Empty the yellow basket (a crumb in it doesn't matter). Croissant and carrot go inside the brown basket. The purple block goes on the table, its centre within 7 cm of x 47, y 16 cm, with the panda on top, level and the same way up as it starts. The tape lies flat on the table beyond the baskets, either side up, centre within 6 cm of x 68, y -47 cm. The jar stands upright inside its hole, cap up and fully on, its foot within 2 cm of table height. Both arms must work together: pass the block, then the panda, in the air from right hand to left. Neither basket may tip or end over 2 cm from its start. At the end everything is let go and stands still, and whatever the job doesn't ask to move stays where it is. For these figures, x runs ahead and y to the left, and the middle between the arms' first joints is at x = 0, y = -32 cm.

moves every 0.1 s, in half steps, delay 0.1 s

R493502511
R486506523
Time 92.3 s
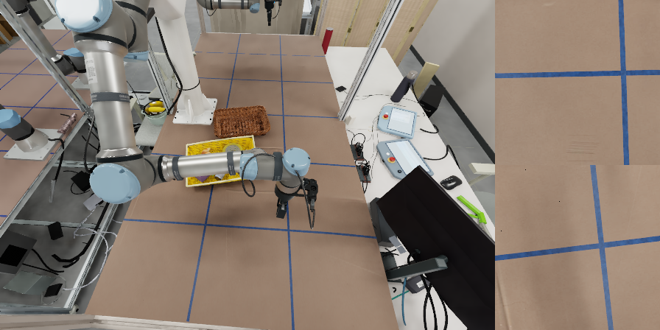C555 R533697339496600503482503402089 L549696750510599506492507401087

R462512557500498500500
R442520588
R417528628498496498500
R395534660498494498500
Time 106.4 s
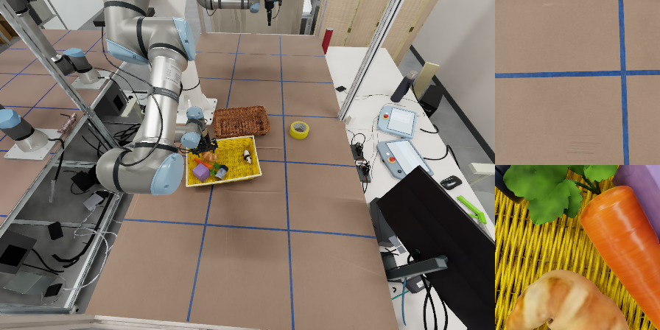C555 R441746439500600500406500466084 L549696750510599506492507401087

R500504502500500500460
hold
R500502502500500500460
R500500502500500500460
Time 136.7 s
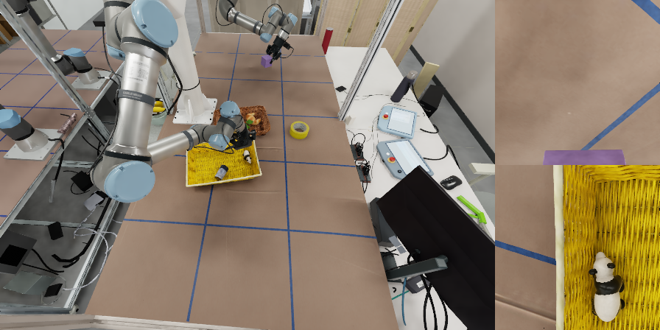C555 R500719436520595523404524484050 L541722650450581470552500415057

L503500518
L503498510
L502498506
L502496504
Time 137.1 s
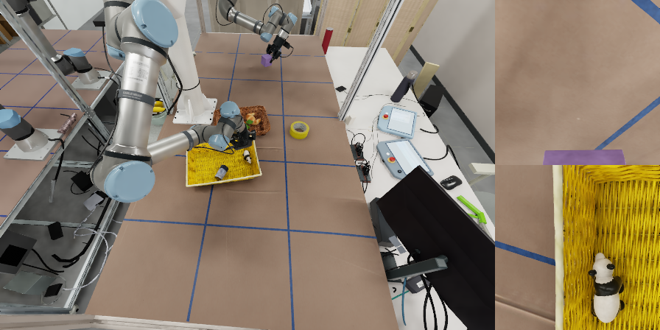C555 R499719436520595523404524483050 L541722652450581470552500415057

L502498504
hold
hold
hold
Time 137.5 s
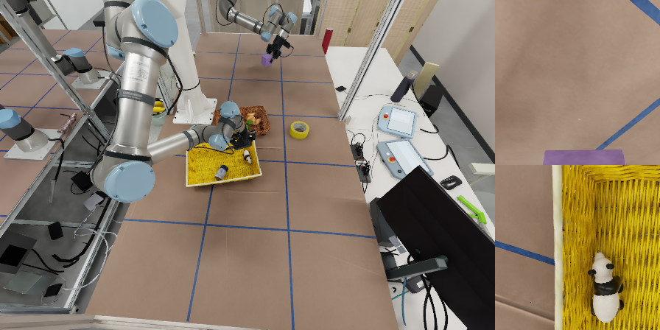C555 R499719436520595523404524483050 L542722653450581470553500415057

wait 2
R500510496500500500511 L500512498
R499522490502498500511 L500524498
R496554478502496500511 L500550498
R496584468500494500510 L498576496
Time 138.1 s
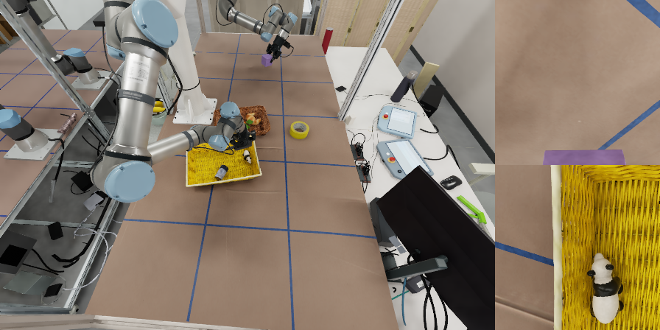C555 R499720436520595523404524483055 L542723653451581470553500415057

R496606466 L498594496
R496618470 L496606498
R497612480 L496600496
R497600488 L498590496
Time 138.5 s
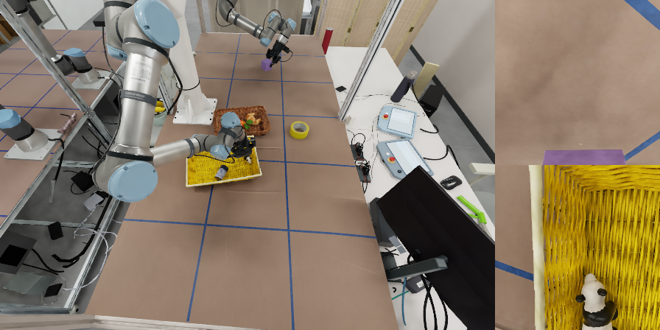C555 R499731433519595524405524481061 L542733654451582470553501415057

R498580494 L498570494
R500562496 L498554494
R500542498 L498536494
R500526498 L498522494
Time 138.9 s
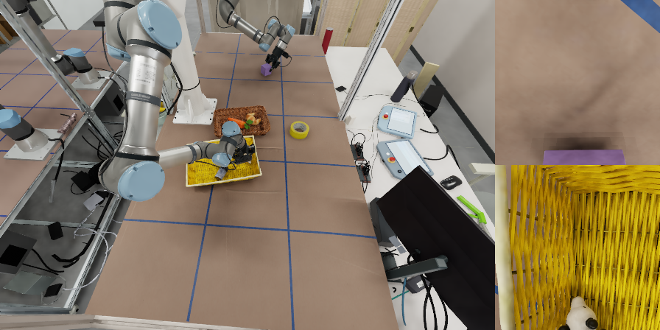C555 R499741432519595524405524481061 L542742653451581470553501415057

R500514500500498500460 L498512496498502500526
R500506500500498500460 L500506496498502500526
R500502500500498500460 L500504496498502500526
L500502496500502500526
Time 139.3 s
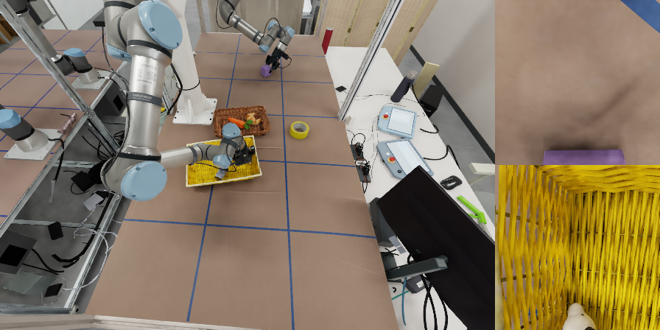C555 R499744432519595524405524481053 L542744653450581470553500415059

R500500498500500500460 L500500496500500500521
R500500498500500500464 L500500498500500500507
R500500498500500500464
R500500498500500500464
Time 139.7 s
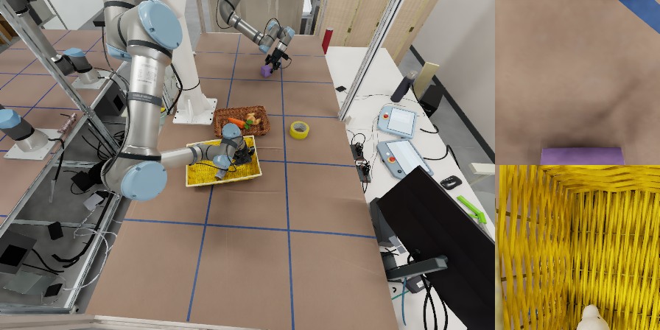C555 R499744432519595524405524480036 L542744653450581470552500415082

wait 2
R500486498 L504486504
R500470498 L511474507
R500434500 L523440514
R500400502 L538408523
R503370512500504500490 L534362520
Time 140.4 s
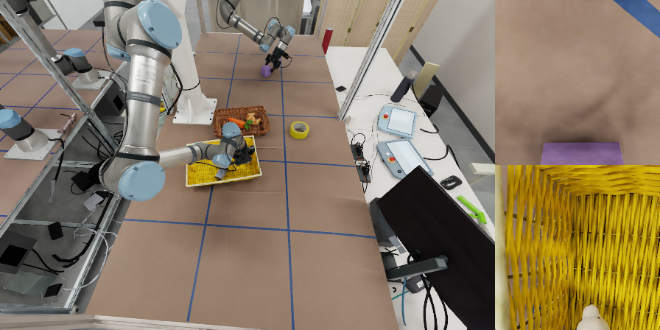C555 R499741431519595524405524480036 L543742654450581470552500415083

R505350520500506500490 L525322514
R514358559500520500490 L512296499
R523372597502532500490 L499280486
R533402646502550500490 L488300443
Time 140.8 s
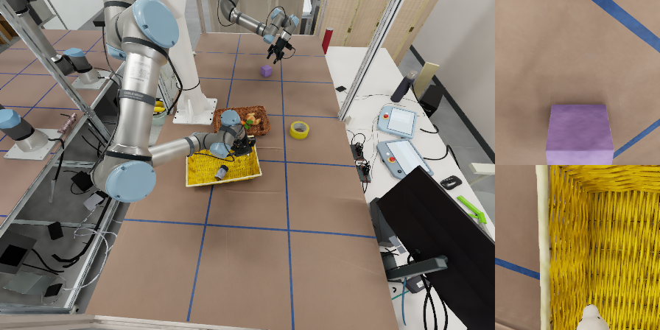C555 R499725434519595523404523483036 L546723655450581470552500415083

R544426687502564500490 L481324405500498500500
R548446715500572500490 L475370353500496500500
R551458731500578500490 L473408316500494500500
R552462739500580498490 L472438285500492500500
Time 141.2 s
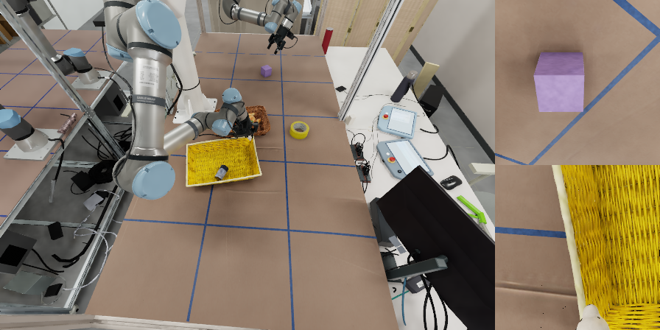C555 R505715454524595518403523507036 L545702645450581469553500415083

R552464741500582498490 L469458268500492500500
R552466743500582498490 L470466258500494500500
R552468743500582500490 L468470254498494500500
R551468733500578500490 L468472252498494500500
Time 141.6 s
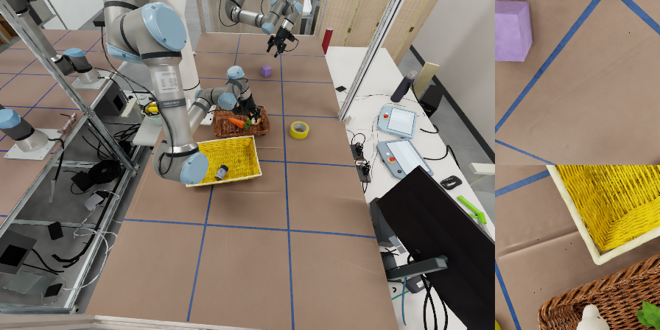C555 R511712482529595508411524539036 L542696618451581468556501417083

R548470723500574500490 L468472250498494500500
R542472695500566498490 L468472250498492500482
R534474670500556498490 L470474252500492500482
R526480630500544498490 L470474252500492500482
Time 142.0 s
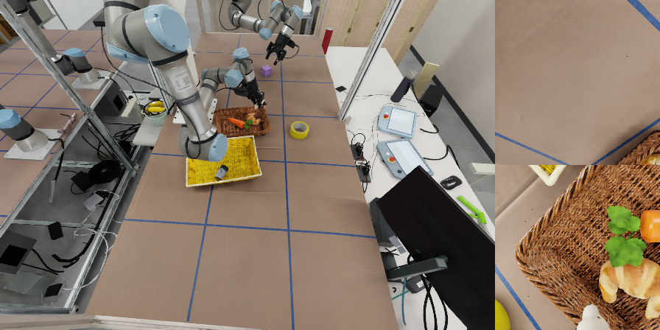C555 R518709509530595499427524564036 L538692588452581467558500418083

R519484597502532500490 L470474252500492500490
R511490563502520500490 L471476262500492500500
R505494538502512500490 L471476273500494500500
R502496522500506500490 L476480303
